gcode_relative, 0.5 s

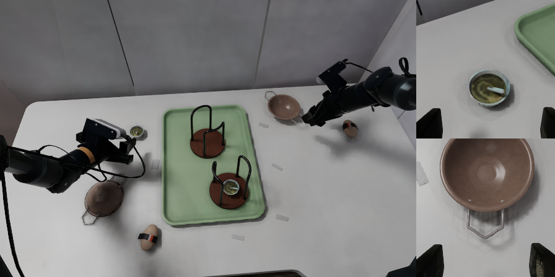R 469 -308 89, 42 28 -86, 57 -82 1, 60. L 443 227 62, 75 -44 -50, -51 -86 -1, 67. Camera -10 24 699, 56 -4 -83, -8 -100 0

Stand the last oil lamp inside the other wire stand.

T1 G91 G1 X0.0 Y0.0 Z0.0 A0.0 B0.0 C0.0 S60.1
T2 G91 G1 X39.1 Y-20.8 Z-35.5 A0.0 B0.0 C0.0 S68.1
